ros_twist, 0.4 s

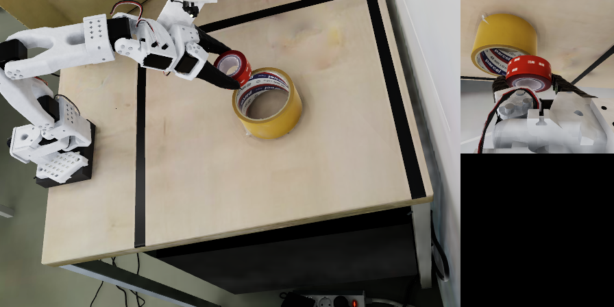R 296 42 89, 62 10 -78, -17 99 0, 51. Camera 479 -377 637, -29 43 -85, 94 -4 -34

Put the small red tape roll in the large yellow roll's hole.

twist: {linear: {x: 0.048, y: -0.041, z: -0.012}, angular: {x: 0.00, y: 0.01, z: -0.17}}
gripper: {position: 0.038}
